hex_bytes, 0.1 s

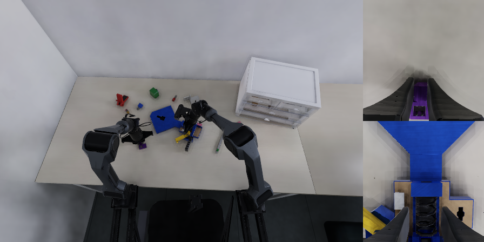R 24 939 463, -23 97 9, 39 1 92, 32. L -240 979 376, 0 100 0, 96 0 27, 13. Camera 992, -1 89 46, 100 1 0

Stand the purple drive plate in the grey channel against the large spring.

8137DD7DE84F83D8B5ACA800800800800800800FE1
